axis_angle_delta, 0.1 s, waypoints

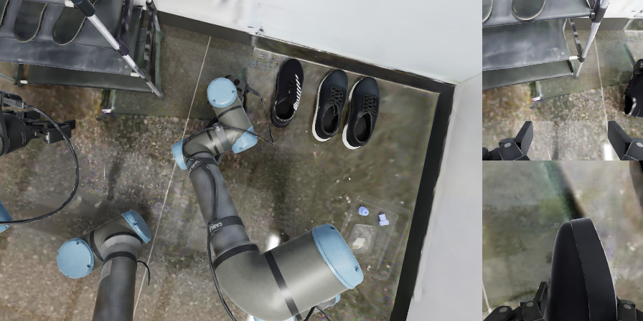R 581 4 77, 9 -1 -100, -21 -98 -1, 64. L 374 359 422, 47 -2 -88, 1 -100 3, 88. Camera 336 -112 1079, 9 3 -100, 27 -96 0

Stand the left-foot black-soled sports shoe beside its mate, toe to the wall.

right position: -0.3 -0.1 0.0; rotation: 0.12 -0.06 0.99 3.0; gripper: 2.5
